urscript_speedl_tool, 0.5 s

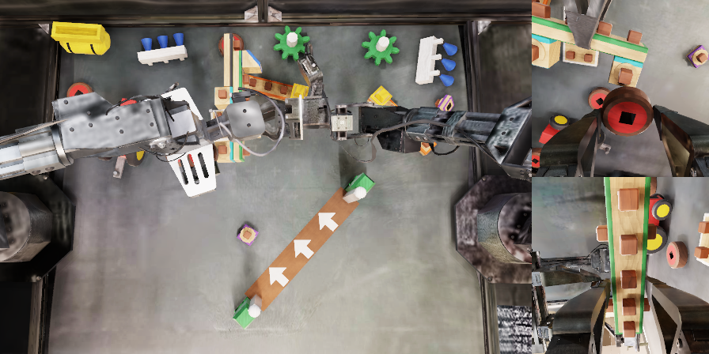R -46 736 184, -100 9 -2, 9 100 -2, 31. L -109 696 124, 10 99 1, 31 -2 -95, 51. Camera 861, 0 99 12, 100 1 0

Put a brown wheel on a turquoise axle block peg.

speedl(in_tool([-0.001, 0.000, 0.000, 0.00, 0.00, 0.00]), a=5) # right
rq_move(255) # right
speedl(in_tool([0.032, -0.001, 0.000, 0.01, 0.01, 0.04]), a=5) # left
rq_move(212) # left
